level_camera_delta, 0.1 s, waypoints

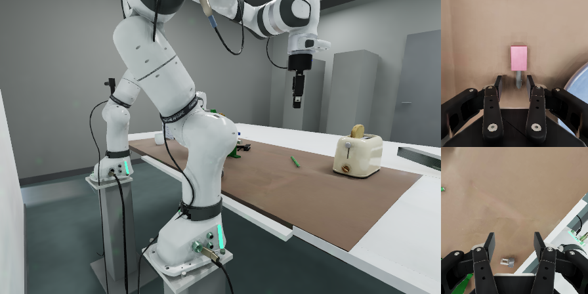R 261 27 787, 0 100 0, -27 -1 -96, 57. L -160 308 1755, -3 100 0, 74 3 -67, 39. Camera 327, 0 22 98, 100 0 0

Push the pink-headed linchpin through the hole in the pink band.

R501500500500500502500 L503506495499498497501
